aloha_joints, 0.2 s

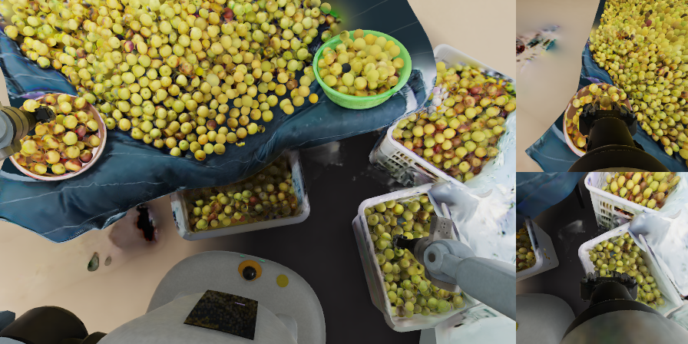R joints 34 26 -129 97 116 -5 17, 318 -427 306, 21 0 -98, -1 -100 0, 34. L joints -59 9 105 -105 -122 26 -46, 406 587 525, 41 28 -87, 56 -83 0, 33. Camera 175 -23 1357, 24 5 -97, 21 -98 0
[-1.027, 0.166, 1.837, -1.829, -2.122, 0.458, -0.808, 0.32, 0.587, 0.459, -2.245, 1.698, 2.031, -0.083, 0.291, 0.33]

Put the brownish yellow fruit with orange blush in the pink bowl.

[-1.020, 0.150, 1.855, -1.813, -2.117, 0.442, -0.789, 0.27, 0.587, 0.459, -2.245, 1.698, 2.031, -0.083, 0.291, 0.33]
